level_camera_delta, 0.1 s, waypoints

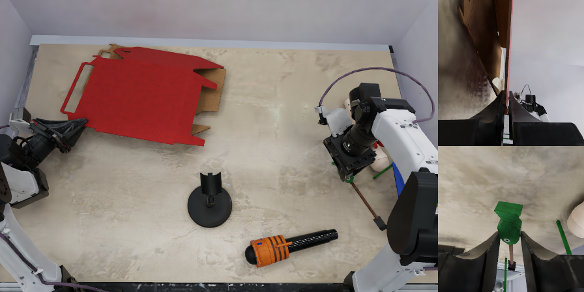R 353 804 294, 0 100 -2, 89 1 45, 29. L -336 787 420, 52 7 85, -1 -100 8, 3. Camera 862, 3 91 41, 100 -3 0

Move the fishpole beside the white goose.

R500499499498501500481 L498495501501500501497
